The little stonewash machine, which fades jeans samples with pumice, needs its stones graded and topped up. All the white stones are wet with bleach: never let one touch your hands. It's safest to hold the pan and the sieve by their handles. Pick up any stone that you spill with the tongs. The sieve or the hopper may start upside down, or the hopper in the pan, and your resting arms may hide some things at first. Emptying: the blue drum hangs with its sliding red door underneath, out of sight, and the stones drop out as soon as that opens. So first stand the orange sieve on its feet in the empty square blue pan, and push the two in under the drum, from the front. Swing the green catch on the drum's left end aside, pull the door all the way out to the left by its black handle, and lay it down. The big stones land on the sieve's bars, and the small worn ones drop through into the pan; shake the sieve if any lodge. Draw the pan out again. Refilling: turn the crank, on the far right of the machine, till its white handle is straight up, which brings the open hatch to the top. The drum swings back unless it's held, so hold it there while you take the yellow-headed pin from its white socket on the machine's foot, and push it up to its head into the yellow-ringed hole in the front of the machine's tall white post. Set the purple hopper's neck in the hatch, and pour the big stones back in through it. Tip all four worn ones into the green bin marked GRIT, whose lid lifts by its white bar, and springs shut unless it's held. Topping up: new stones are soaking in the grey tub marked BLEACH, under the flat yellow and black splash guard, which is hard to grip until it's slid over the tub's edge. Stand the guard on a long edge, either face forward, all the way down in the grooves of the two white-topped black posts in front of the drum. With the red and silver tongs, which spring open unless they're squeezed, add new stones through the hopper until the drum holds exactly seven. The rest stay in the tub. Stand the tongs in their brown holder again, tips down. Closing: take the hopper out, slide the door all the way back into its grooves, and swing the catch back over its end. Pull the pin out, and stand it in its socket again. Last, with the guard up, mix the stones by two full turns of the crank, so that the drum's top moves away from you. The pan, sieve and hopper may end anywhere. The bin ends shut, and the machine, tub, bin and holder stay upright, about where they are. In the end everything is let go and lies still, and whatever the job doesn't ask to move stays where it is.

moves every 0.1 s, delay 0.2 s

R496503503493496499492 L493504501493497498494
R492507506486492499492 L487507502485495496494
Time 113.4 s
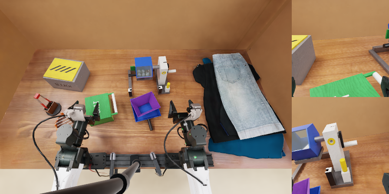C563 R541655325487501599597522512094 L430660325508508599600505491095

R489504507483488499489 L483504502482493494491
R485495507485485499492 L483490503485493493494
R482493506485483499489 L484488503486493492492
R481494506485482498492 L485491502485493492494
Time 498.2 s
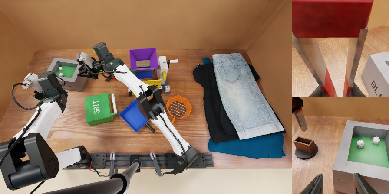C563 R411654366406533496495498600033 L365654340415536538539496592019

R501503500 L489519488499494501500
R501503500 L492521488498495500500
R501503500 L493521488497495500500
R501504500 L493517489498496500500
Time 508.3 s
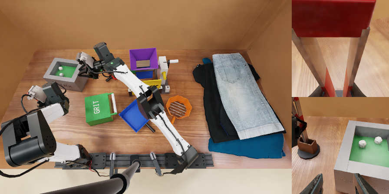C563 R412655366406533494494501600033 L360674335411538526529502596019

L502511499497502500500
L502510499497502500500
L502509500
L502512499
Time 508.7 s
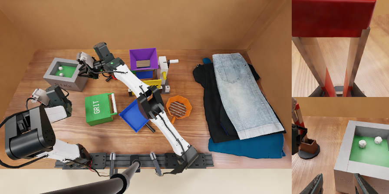C563 R412655366406533494494501600033 L360678334411537527530502595019

L502513499498502500500
L502510500
L502508500
L501505501
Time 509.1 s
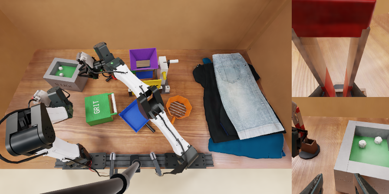C563 R412655366406533494494501600033 L360681334411536527530502595019

L501503501
L501503501
L501503501
L501503501
L501503501
L501503501
L501503501
L502503501
L501502501
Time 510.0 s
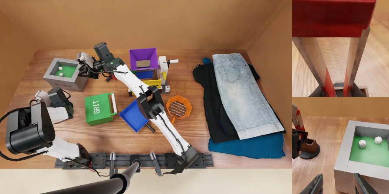C563 R412655366406533494494501600033 L360681334411537527531503595019

L501502500
L501502501
L501502501
L501502501
L501502500
L501502500
L501502500
L501502500
L501502500
L501502500
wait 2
R515496497504503495500 L501501500500500500516
R529493495508505490500 L500501500500500500516
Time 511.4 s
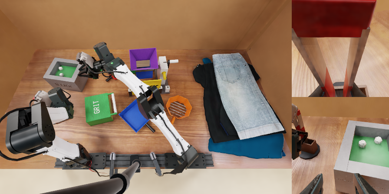C563 R412655366406533494494501600033 L360681334411537528531503595019

R531484496511505490500 L500501500500500500508
R535469499517506490500 L500500500500500500510
R538471499518506488500 L500500500500500500510
R534481499516506488500 L500500500500499500505
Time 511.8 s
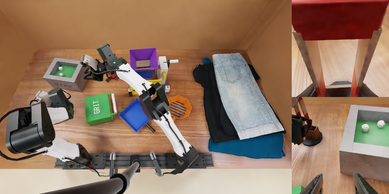C563 R421656363410543498497500600033 L361682334412537529532503595039

R536485500517506487500 L499499500500499500517
R539489499516507485500 L499499499500499501516
R536490500515506486500 L499498499500499501507
R538485501516507486500 L512491497
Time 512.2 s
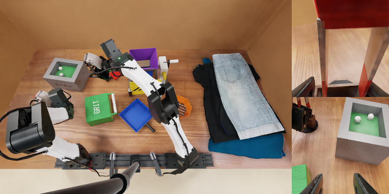C563 R432651360417556508502489599033 L361682334412537529532503595059

R541485499516507484500 L525483496502500501500
R538488499515506485500 L526476496505499502500
R538486500516506485500 L526468493509496503500
R542488500515507484500 L529471488507495503500
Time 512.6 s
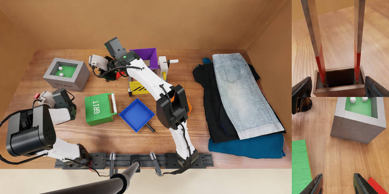C563 R445647358427566520505475597033 L369681333414540531537507593059

R539491500514507484500 L527473487507495503500
R542488500514507484500 L513477491509494504500
R545488498515507483500 L502483494509493504500
R541490499513506484500 L498488495506494503500
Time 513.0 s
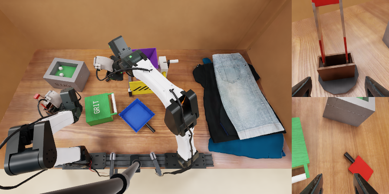C563 R454644357437572530506465594033 L377677330414540532537506593059

R542488499514506483500 L498489496505495502500
R544489499514507482500 L499489497504496502500
R542491498513507483500 L499489498504497502500
R543488498514507484500 L499488499504497503500
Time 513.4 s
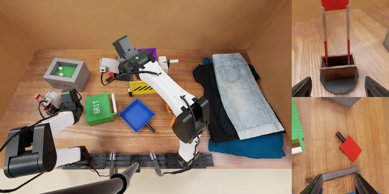C563 R468640354452577543504453588033 L377677329413539530535505594059

R546486497514507483500 L499488499504497503500
R544488497512507483500 L499488499504497503500
R545485497513507483495 L498488499504497503500
R547485496514508483495 L498488499504497502500
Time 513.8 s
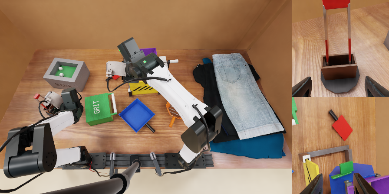C563 R479636352465576554502443582032 L377677329413539530535505594059

R546486496513508483500 L499489499504497502500
R547487498513508482500 L499488499504497502500
R546490500513508482500 L498488500504497503500
R540495501510507483500 L498488500504498503500
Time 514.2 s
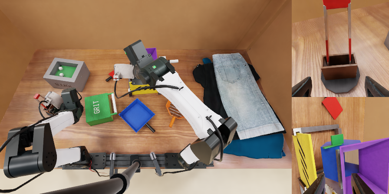C563 R490631350476573564500434575029 L377677329413539530534505594059

R526502507507505487500 L498488500504498503500
R514509512504503491500 L499489499504498502500
R508514512501502493500 L499489499503497502500
R505515511500502494500 L499489499503497502500
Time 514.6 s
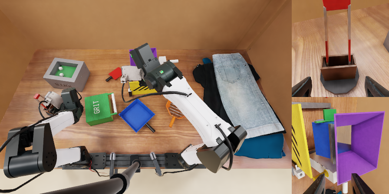C563 R498631351487570570496429570029 L377677330413539530534504594059

R503516510499502494500 L499489499504498503500
R502518510499501494500 L498487500504498503500
R503517510499501494500 L499488500503498503500
R503516509499501494500 L499489499503498502500
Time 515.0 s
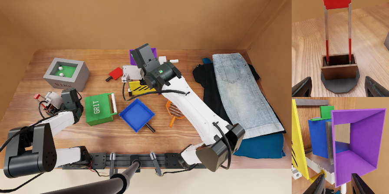C563 R498633353487570570496429570029 L377677329413539530534504594059

R503517509498501494500 L499489499503498502500
R502516508498501495500 L499489499503498502500
R503513506498501495500 L499489499503498502500
R502511504499501495500 L499489499503498503500
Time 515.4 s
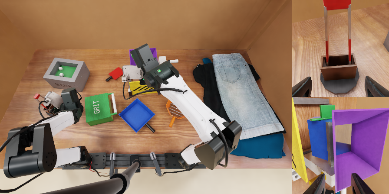C563 R498635355489571570495429571029 L377677329413539530534504594059

R502510503499501496500 L499490500503498502500
R502510503499501496500 L499491500502498502500
R502509503499501496500 L499491500502498502500
R502509503499501496500 L499491500503498502500
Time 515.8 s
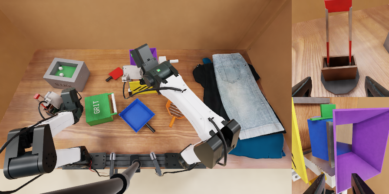C563 R498635355489571570495430571029 L377676329413538530534504594059

R502509503499501496500 L499491501503498502500
R502509503499501496500 L499491501503498502500
R502509503499501496500 L499491501503498502500
R503508503499501496500 L499491501503498502500
R502505502500501497500 L499491501503498502500
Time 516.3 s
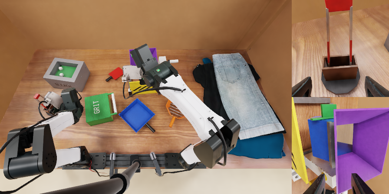C563 R498636356490571569494430571029 L377676329413538530534504594059

R502502501 L499491501503498502500
L499493501503499501500
L499494502
L499495502
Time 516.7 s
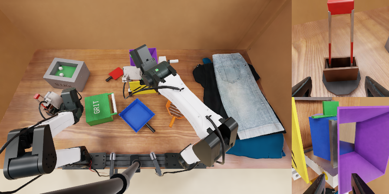C563 R499637356491572569493430572029 L377675329412537529533503594059

L499496502
L499496502
L499497502
L499496502
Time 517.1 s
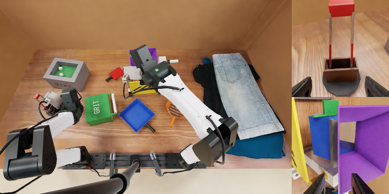C563 R499638356492572569493430571029 L377675329412537529533503594059

L499497502
L499496502
L499497502
L499497502
L499497502
L499497502
R499507507 L499497502
R498513513 L499497502
R499518514499501499500 L499497502
R500517511 L499497502
